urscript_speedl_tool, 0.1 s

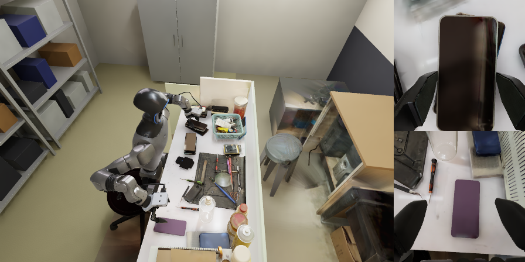R -126 873 365, 67 74 -5, -6 0 -100, 80. L -7 964 979, 43 88 -20, -43 1 -90, 68. Camera 1002, 0 73 69, 100 0 0

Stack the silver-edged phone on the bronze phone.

speedl(in_tool([0.000, 0.000, 0.000, 0.00, 0.00, 0.00]), a=5) # right
rq_move(0) # right
speedl(in_tool([0.000, 0.000, 0.000, 0.07, -0.01, 0.02]), a=5) # left
rq_move(79) # left
